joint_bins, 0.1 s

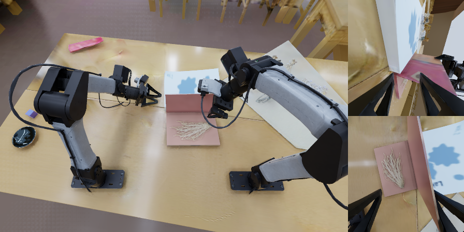R joints 24 86 71 -61 -20 -53, 260 -132 163, 7 40 -91, 98 -18 0, 97. L joints -9 115 60 -11 65 -27, 349 95 71, 1 -92 -38, 3 -38 92, 53. Camera -79 3 730, 46 1 -89, 1 -100 -1

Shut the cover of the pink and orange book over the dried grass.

133 121 121 129 131 134 255 128 128 128 128 128 128 140
